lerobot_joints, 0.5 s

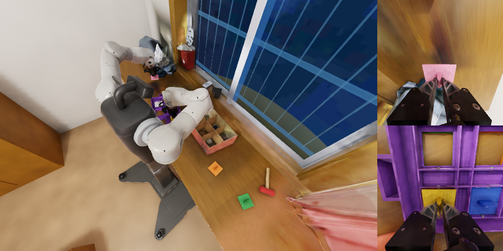R joints 0 -100 -29 -80 18 28 57, 312 132 27, 3 -2 -100, 54 84 0, 8. L joints -29 -33 69 -64 8 -22 -41, 473 591 122, 20 32 -93, -85 53 0, 7. Camera -110 -435 913, 41 40 -82, 70 -71 0
{"right_j1.pos": -0.1, "right_j2.pos": -99.6, "right_j3.pos": -29.4, "right_j4.pos": -80.0, "right_j5.pos": 18.5, "right_j6.pos": 27.8, "right_j7.pos": 57.4, "right_grip.pos": 9, "left_j1.pos": -29.4, "left_j2.pos": -33.0, "left_j3.pos": 68.7, "left_j4.pos": -63.8, "left_j5.pos": 7.6, "left_j6.pos": -22.4, "left_j7.pos": -41.3, "left_grip.pos": 9}

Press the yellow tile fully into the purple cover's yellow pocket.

{"right_j1.pos": -0.6, "right_j2.pos": -101.6, "right_j3.pos": -30.9, "right_j4.pos": -80.1, "right_j5.pos": 17.3, "right_j6.pos": 31.0, "right_j7.pos": 56.7, "right_grip.pos": 0, "left_j1.pos": -29.4, "left_j2.pos": -33.0, "left_j3.pos": 68.7, "left_j4.pos": -63.8, "left_j5.pos": 7.6, "left_j6.pos": -22.4, "left_j7.pos": -41.3, "left_grip.pos": 0}
